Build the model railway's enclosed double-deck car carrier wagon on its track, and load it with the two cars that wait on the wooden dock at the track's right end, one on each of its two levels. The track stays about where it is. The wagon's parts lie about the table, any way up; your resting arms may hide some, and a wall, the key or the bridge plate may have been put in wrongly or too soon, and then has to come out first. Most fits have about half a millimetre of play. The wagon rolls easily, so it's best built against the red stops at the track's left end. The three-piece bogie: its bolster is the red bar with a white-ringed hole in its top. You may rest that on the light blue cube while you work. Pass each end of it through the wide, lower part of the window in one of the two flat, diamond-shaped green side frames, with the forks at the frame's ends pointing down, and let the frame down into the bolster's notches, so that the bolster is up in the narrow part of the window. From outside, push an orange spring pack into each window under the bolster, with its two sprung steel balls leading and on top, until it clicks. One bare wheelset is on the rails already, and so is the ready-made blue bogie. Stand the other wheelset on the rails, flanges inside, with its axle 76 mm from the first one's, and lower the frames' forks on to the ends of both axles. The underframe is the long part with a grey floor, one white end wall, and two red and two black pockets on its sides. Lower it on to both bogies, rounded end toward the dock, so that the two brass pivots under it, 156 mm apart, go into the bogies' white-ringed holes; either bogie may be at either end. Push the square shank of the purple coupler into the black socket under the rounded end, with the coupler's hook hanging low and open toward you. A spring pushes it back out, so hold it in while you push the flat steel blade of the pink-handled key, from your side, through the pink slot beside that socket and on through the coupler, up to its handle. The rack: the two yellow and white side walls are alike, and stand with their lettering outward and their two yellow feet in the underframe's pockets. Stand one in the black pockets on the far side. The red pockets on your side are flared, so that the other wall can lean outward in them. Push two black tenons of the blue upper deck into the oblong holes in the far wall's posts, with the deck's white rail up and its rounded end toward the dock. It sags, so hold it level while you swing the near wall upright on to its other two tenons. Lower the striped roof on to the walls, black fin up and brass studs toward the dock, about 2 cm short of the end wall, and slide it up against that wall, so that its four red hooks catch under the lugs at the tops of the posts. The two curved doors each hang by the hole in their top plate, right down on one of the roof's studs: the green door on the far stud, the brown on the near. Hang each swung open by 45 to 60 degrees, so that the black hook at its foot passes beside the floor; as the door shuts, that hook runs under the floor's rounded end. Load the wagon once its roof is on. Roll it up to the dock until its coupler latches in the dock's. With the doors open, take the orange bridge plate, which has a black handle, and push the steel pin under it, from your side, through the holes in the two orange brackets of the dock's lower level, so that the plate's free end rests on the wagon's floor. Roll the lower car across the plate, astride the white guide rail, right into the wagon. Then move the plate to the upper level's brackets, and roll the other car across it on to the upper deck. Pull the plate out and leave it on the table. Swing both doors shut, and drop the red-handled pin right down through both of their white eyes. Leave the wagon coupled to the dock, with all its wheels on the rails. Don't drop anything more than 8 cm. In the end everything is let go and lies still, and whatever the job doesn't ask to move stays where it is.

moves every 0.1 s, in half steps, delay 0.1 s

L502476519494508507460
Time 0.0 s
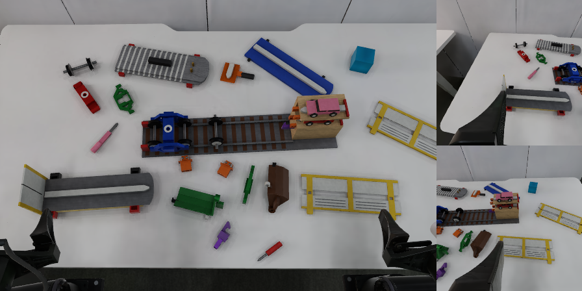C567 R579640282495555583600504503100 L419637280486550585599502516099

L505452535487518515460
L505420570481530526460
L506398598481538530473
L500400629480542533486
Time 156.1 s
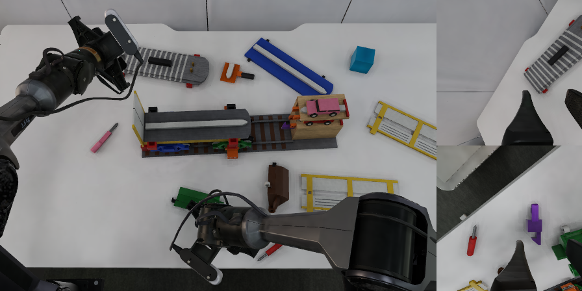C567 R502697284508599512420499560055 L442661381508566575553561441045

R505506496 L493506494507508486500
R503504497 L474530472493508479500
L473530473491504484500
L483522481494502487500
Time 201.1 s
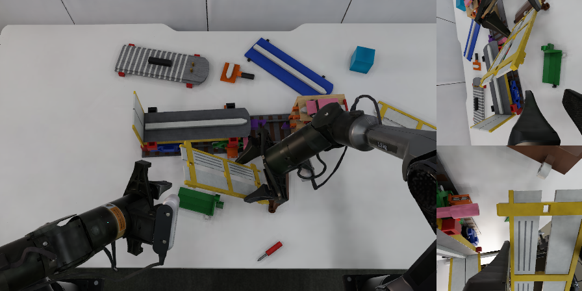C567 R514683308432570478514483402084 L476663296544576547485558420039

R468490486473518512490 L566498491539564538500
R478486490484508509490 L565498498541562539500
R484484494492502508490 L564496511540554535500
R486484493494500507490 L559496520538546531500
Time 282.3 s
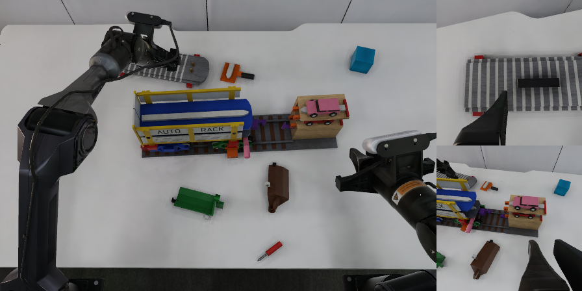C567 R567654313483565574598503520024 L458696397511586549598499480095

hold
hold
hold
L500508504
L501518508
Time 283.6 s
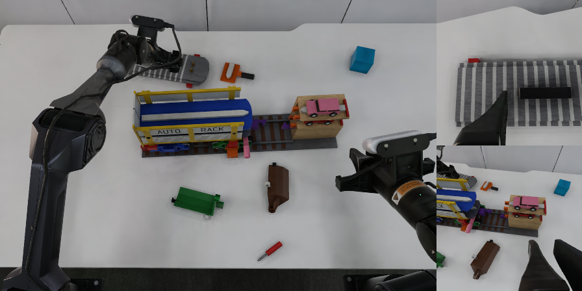C567 R567654313483565574598503520024 L459703401511586549598499480095

L501514508
L501512506
L499506503
hold
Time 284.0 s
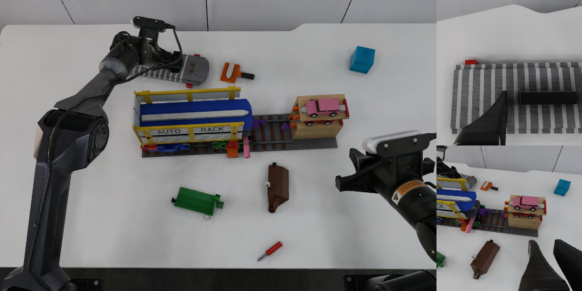C567 R567654313483565574598503520024 L459705402511587549598499480095

hold
hold
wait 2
L501500502500500500460
L501498502500500500460
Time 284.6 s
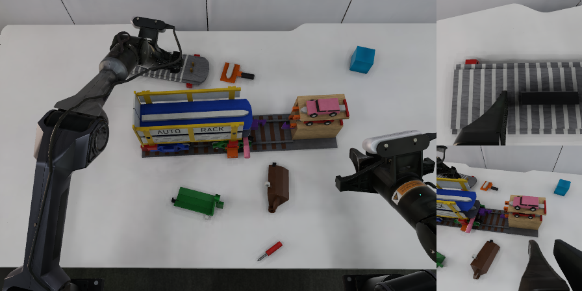C567 R567654313483565574598503520024 L459705402511587549598499480095

L502500499498500501460
L501502497498500501460
L499502498500500500460
L502502499500500500460
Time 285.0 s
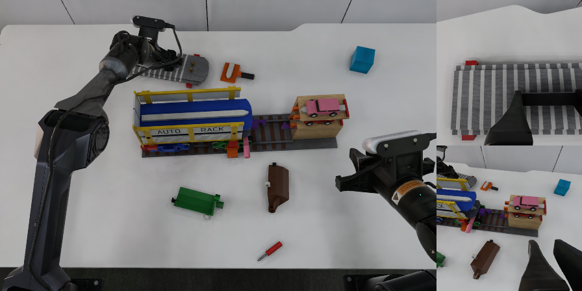C567 R567654313483565574598503520024 L459705403511587549598499480064

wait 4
L501486497
L502472495
L513442481498496501490
L525412472497492499490
L545374458501488497490
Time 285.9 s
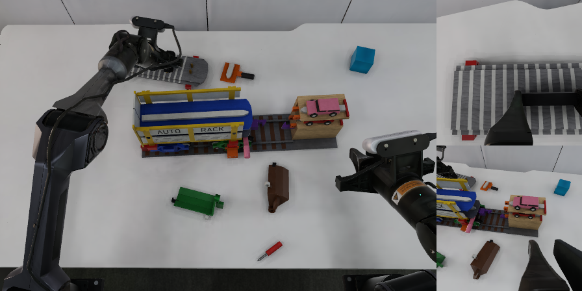C567 R567654313483565574598503520024 L458704401510588547598499481064

L565348449505486496490
L576338436508484494490
L579338426510482493490
L576350414511482491490
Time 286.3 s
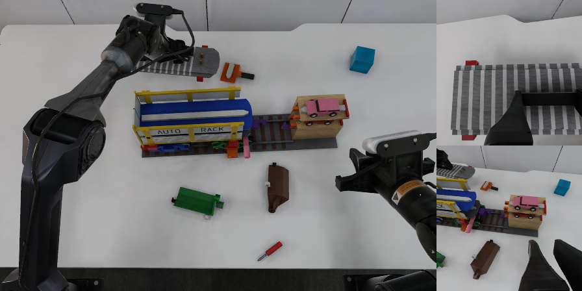C567 R567654313483565574598503520024 L468682391506588547599499490064

L572360407511482491490
L570382392509484491490
L567400381508486492490
L558434369503488497490
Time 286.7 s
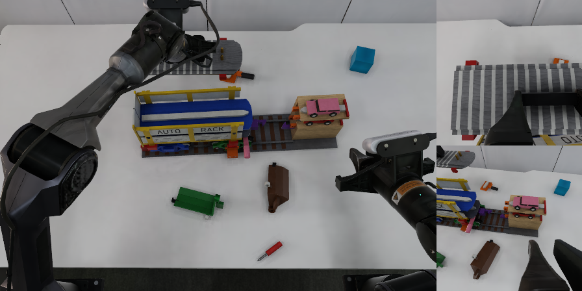C567 R567654313483565574598503520024 L480662375504586551600496499064

L551460364498490501490
L534488384497492503490
L523508403496492506490
L511518441500494504490
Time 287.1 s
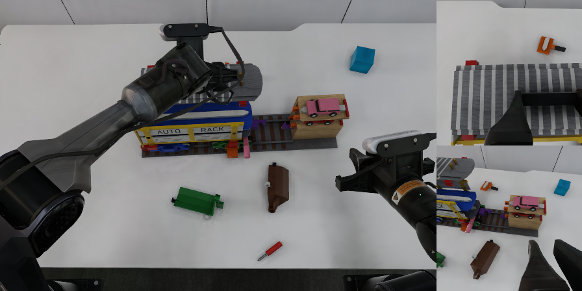C567 R567654313483565574598503520024 L488658354501587549600497503064

L503522468
L500514489
L504508500505500498490
L508496503505502496490
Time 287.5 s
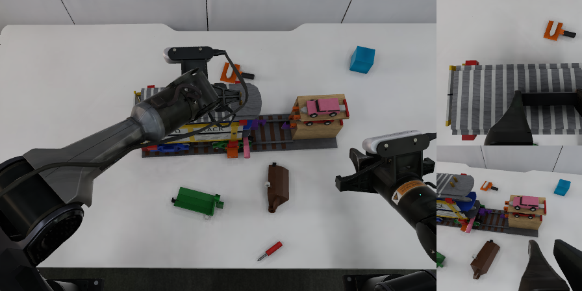C567 R567654313483565574598503520024 L488664348496588547600501506064

L508490503505502496490
L507490501505502496490
L507490501
L507488501
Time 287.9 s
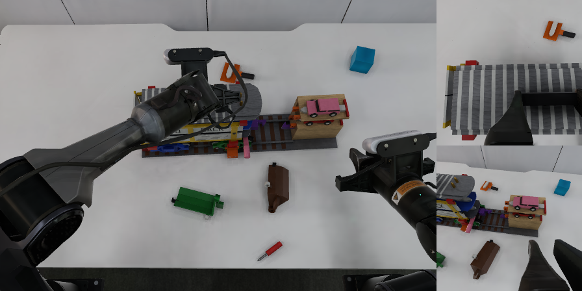C567 R567654313483565574598503520024 L488665348497588548600500506064

L506486504
L505486502
L504488500
L503492501
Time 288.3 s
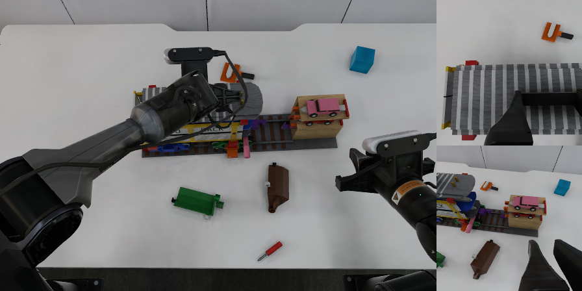C567 R567654313483565574598503520024 L489664348498587549600499506064

hold
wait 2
L502506499
L504510498501502502490
L504510498
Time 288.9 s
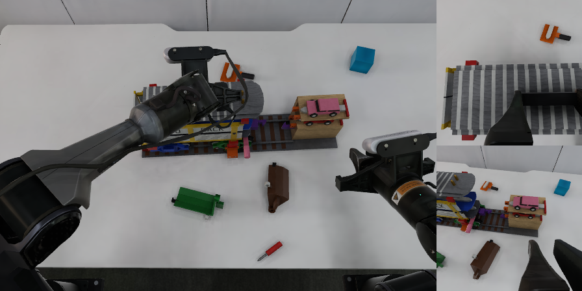C567 R567654313483565574598503520024 L489664348498587550600499506064

L502508499
L500508500
L500508500
L500508500
L500508500
L499508498
L500506500
L500506500
L500504500
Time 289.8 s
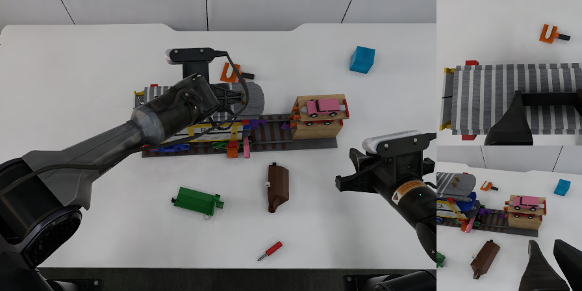C567 R567654313483565574598503520024 L489664348498586550600499505064

hold
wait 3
L500506500
L500512500
L500510500
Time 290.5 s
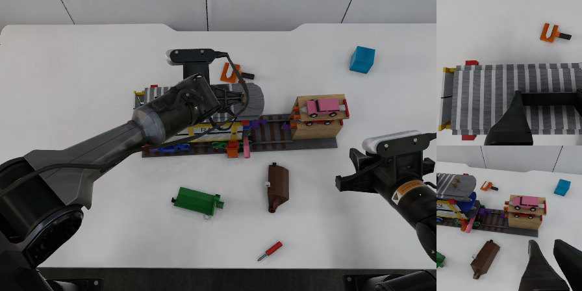C567 R567654313483565574598503520024 L489665348498587550600499505064

L498508501
L498504501
hold
hold
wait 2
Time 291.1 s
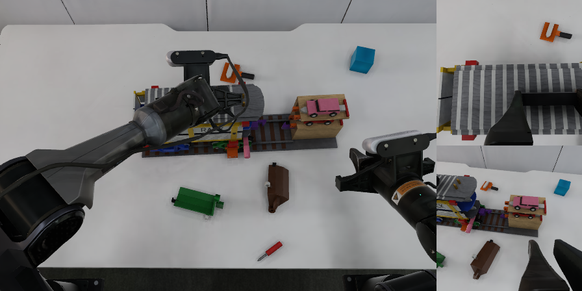C567 R567654313483565574598503520024 L490666348498587550600499505064

L498506501
L498508501
L498512501
L498512501
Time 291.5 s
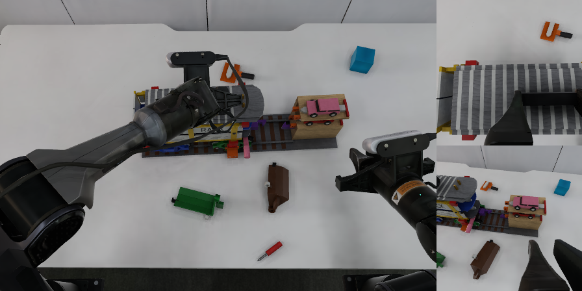C567 R567654313483565574598503520024 L490667348498587550600499505064

L498510501
L498506501
hold
hold
